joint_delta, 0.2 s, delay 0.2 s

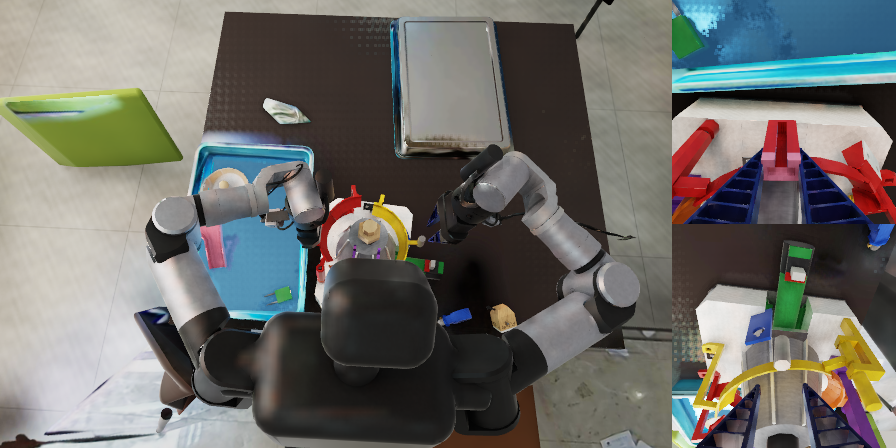R joints -62 -73 38 -107 -101 88 46, 346 -184 269, -3 26 -97, -100 -6 1, 37. L joints -86 54 -79 -102 89 75 -67, 363 105 167, 0 -1 -100, 100 -4 0, 28. Camera -47 22 1341, 35 2 -94, 4 -100 -1

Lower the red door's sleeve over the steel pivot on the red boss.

R500500500500500500500501 L515494503504486496499472
